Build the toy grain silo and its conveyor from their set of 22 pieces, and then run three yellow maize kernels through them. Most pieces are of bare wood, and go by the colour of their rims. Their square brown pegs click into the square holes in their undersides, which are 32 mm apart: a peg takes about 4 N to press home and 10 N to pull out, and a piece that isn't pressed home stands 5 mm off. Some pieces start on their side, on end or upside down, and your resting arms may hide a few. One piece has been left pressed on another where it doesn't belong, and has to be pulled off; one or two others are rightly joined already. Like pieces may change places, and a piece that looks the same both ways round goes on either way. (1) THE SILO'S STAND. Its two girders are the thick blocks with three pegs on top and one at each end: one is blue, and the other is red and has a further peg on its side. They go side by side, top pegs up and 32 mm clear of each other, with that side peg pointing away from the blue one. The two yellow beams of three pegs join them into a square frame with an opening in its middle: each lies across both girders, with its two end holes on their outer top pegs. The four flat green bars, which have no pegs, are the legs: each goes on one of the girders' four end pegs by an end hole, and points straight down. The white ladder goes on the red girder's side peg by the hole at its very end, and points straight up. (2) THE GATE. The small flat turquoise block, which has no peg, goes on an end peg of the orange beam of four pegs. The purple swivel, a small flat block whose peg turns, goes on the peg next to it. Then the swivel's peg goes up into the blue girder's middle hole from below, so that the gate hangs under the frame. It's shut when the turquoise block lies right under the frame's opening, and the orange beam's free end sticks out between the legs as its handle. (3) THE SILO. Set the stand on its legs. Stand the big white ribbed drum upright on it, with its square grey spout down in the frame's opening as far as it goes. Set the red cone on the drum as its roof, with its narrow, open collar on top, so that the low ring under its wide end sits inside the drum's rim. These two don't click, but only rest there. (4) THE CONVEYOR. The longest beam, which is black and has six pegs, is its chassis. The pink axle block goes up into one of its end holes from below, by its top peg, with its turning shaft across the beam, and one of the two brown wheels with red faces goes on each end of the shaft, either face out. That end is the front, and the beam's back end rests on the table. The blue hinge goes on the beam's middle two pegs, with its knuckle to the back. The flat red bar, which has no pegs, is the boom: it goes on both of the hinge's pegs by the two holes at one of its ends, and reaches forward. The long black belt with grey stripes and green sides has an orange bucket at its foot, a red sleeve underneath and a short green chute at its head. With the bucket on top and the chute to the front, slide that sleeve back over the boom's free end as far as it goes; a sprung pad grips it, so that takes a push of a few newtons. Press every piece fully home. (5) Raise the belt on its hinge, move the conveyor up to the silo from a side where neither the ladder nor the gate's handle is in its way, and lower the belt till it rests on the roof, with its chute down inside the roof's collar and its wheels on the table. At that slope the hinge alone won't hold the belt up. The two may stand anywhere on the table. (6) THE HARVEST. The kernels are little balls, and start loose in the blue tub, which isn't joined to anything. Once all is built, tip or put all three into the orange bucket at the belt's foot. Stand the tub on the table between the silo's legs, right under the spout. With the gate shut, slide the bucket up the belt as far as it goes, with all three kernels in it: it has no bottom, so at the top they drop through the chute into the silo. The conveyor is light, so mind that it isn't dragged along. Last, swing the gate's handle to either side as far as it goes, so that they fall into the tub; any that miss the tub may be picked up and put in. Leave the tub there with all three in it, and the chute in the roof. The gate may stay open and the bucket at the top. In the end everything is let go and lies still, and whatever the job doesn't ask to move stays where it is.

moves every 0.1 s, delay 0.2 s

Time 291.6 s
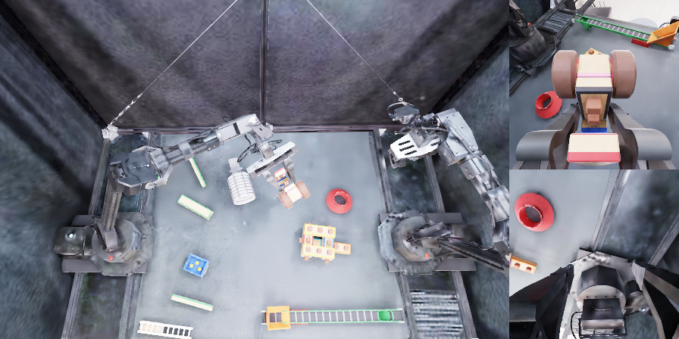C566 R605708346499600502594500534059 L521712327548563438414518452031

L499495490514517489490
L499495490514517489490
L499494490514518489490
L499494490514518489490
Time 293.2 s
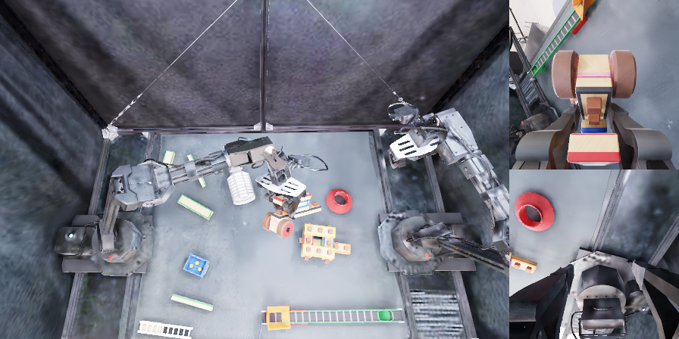C566 R605708346499600501594500534059 L518713308526581448434555552031

L500496491511520489490
L500497491511520490490
L501498491511520490490
L501500492511520490490
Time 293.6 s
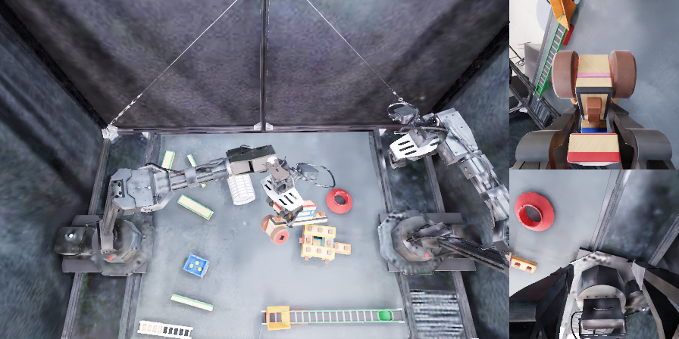C566 R605708346499600501594500534059 L517714303523585452455553572031

L501501491511520490490
L501502492511520489490
L500504492510520490490
L499507492510520491490
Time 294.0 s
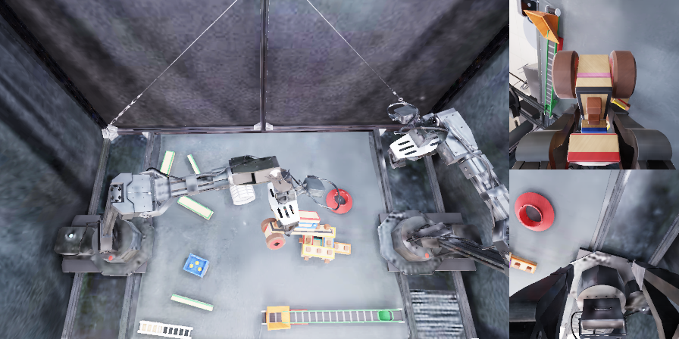C566 R605708346499600501594500534059 L517715299520588457480546587031

L499511491510520492490
L498514491510520492490
L498517491510520492490
L499521491510520492490
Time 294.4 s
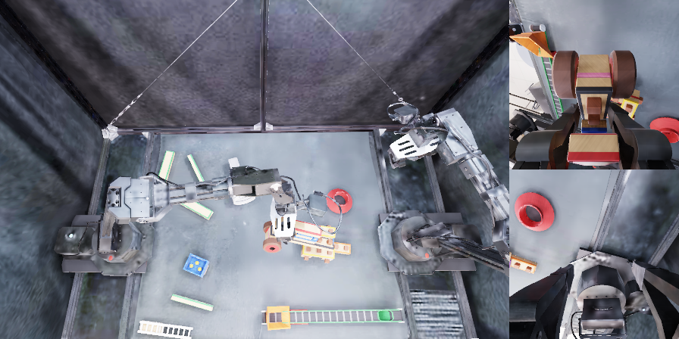C566 R605708346499600501594500534059 L517718295518591463508536593031

L499523491510520493490
L499527492509520493490
L499530492509520493490
L499533492509520493490
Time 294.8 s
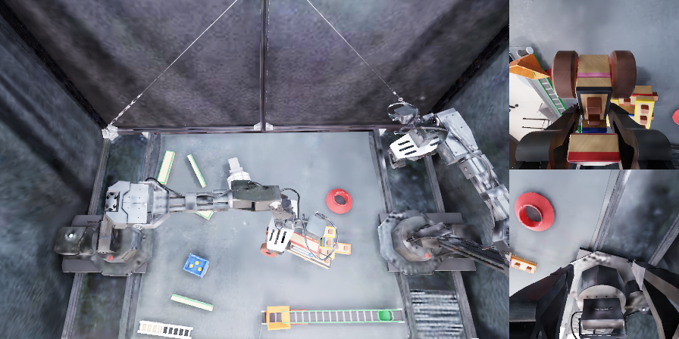C566 R605708346499600501594500534059 L517724291517593468530526592031

L499535492510520494490
L499534493509519494490
L499533494508517496490
L499532497507513497490
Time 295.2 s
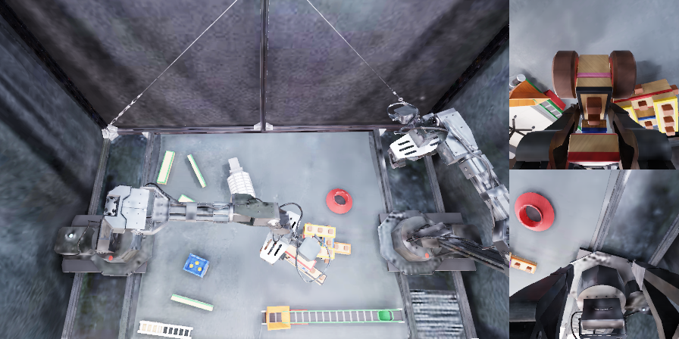C566 R605708346499600501594500534059 L516735287518595474557511581031

L499525500505508499490
L499523502503504500490
L498524504
L499523504
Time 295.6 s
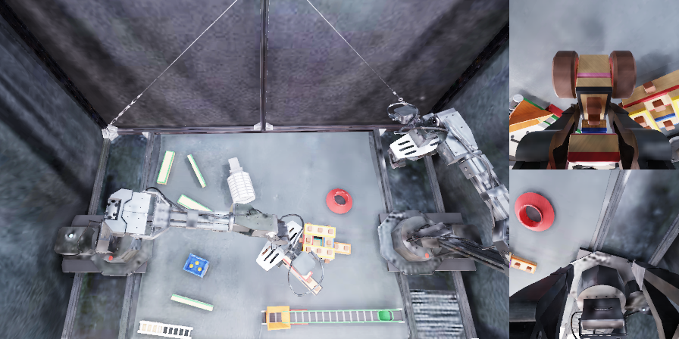C566 R605708346499600501594500534059 L517740284520596478568503573031

L498522504
L498520503501502501490
L498520503
L498520503
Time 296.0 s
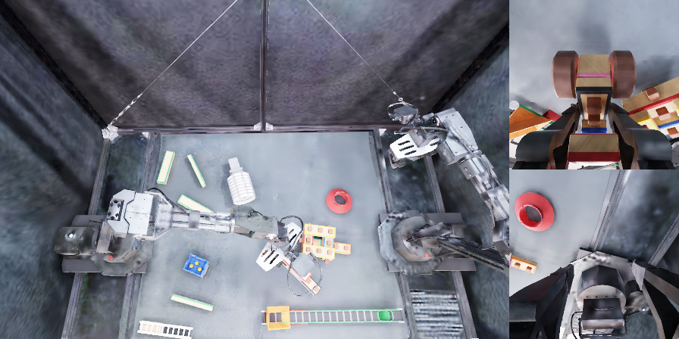C566 R605708346499600501594500534059 L517745284520596479569502572031

L498519503
L498516503
L498513503
L498512503
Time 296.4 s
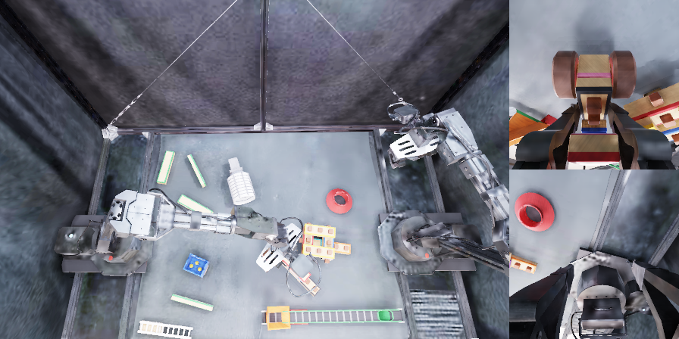C566 R605708346499600501594500534059 L517747284520596479570502572031

L498512503
L498511503
L498511503
L498508502
L499505503
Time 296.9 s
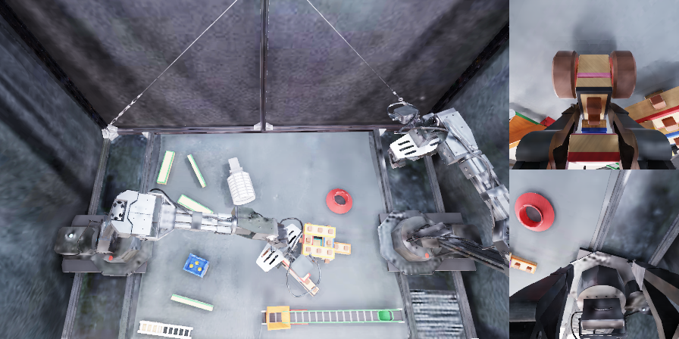C566 R605708346499600501594500534059 L517748284519596479570502571031

L500503503
hold
hold
L500502500
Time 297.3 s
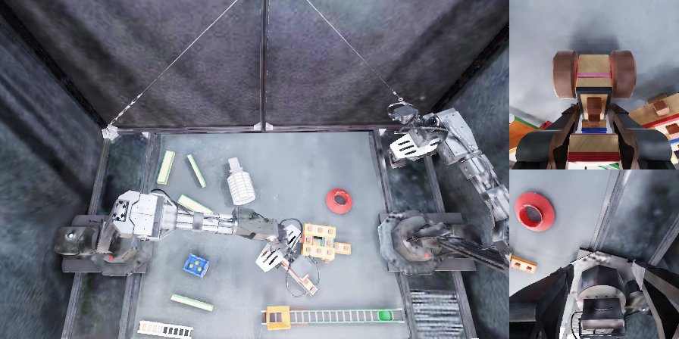C566 R605708346499600501594500534059 L516750284518596479570502571031

L500505500
L500506501
L499507500
L499507501
L500507500
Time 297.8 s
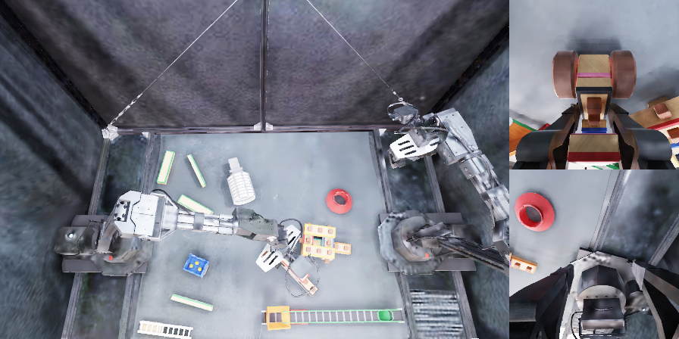C566 R605708346499600501594500534059 L516752285518596479570502571031

L499506500
L499505500
L498505501
L500500500500500500490
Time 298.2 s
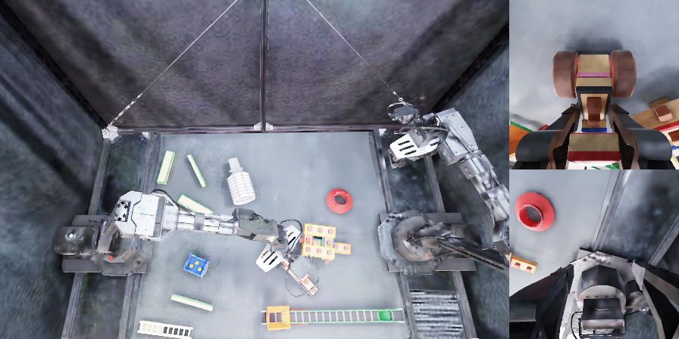C566 R605708346499600501594500534059 L517753284519596479570502571031

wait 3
L500500500500500500526
L500500500500500500526
L501498500500500499522
L502497500
L497482503
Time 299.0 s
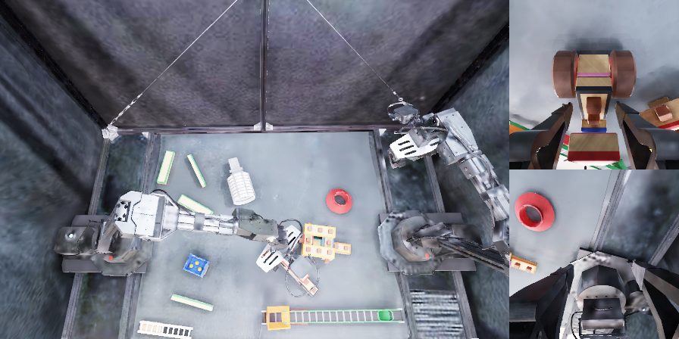C566 R605708346499600501594500534059 L517753284519596479570501571054

L494466507
L492452509
L493447512
L490445511501498499500
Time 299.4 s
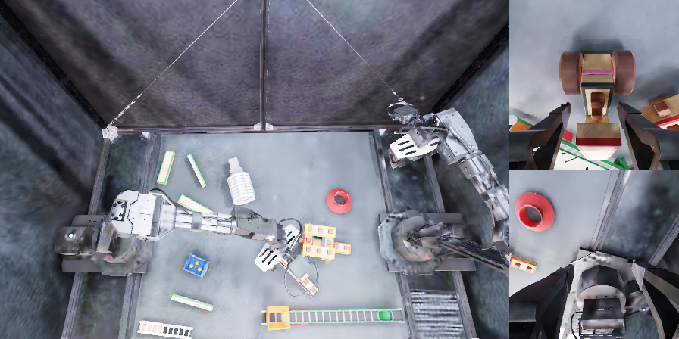C566 R605708346499600501594500534059 L515750284518596479571502570056

L487445508501497500500
L478444496503495502500
L471444488504493504500
L468454481505492506500
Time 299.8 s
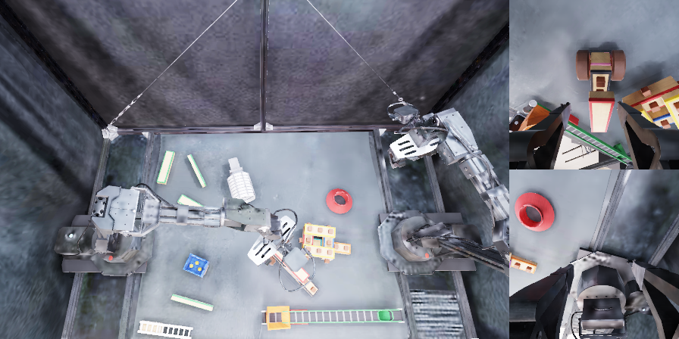C566 R605708346499600501594500534059 L510734288516597480569503572056

L467464477505493506500
L468472479505493505500
L466480480505493506500
L463489480505492507500
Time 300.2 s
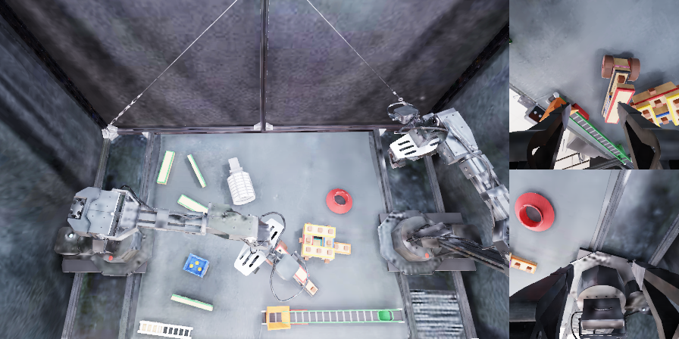C566 R605708346499600501594500534059 L499721281509599487561505579056

L462494480506492508500
L462495480506492508500
L461497480506492508500
L462496481506492508500
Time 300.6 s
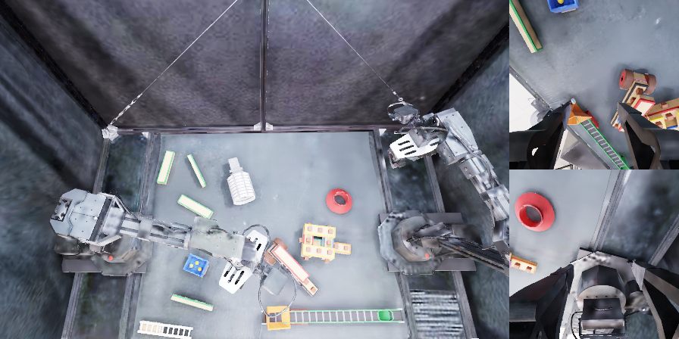C566 R605708346499600501594500534059 L489717275502600492554506584056

L461498481506492508500
L461500481506492508500
L462501481505492508500
L464508482505493508500
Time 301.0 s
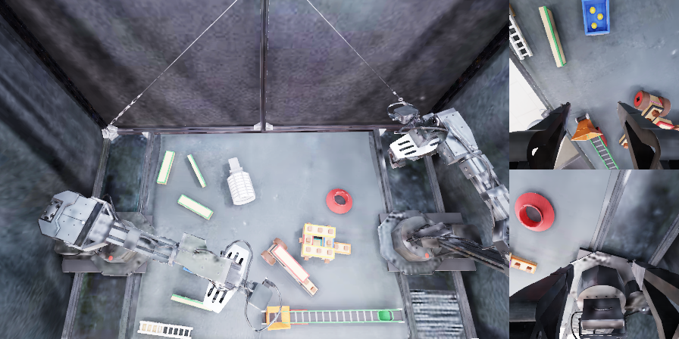C566 R605708346499600501594500534059 L474717266491600498543505590056

L466515483505493507500
L468519484505493507500
L472525486504494505500
L478530489503495504500
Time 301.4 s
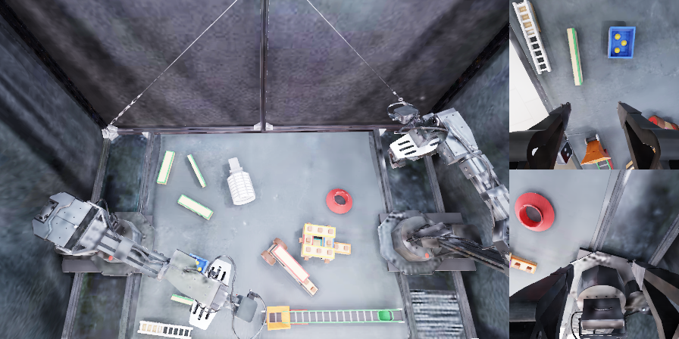C566 R605708346499600501594500534059 L463721259482598503534504594056

L482531491503496504500
L487524494503497503500
L489522496503498503500
L491521497502498503500
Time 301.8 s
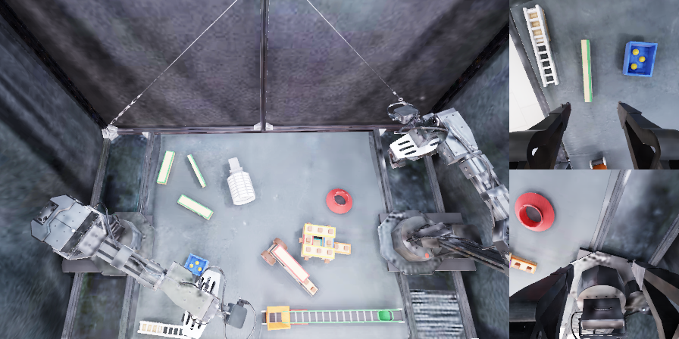C566 R605708346499600501594500534059 L455730254478597504529503596056

L491520498502498503500
L492517499502498502500
L493515499502498502500
L494513499502499502500
